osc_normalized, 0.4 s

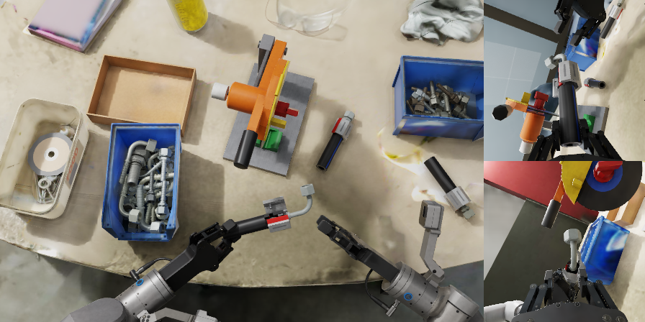R 338 -129 179, 55 82 19, 43 -8 -90, 31. L 333 26 151, 62 -78 -2, -34 -24 -91, 25. Camera 118 9 1100, 34 0 -94, 0 -100 0

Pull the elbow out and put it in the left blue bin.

[-0.003, -0.003, -0.004, 0.000, 0.000, 0.000, 0.12, 0.002, -0.005, 0.001, -0.001, 0.002, 0.003, 1.00]
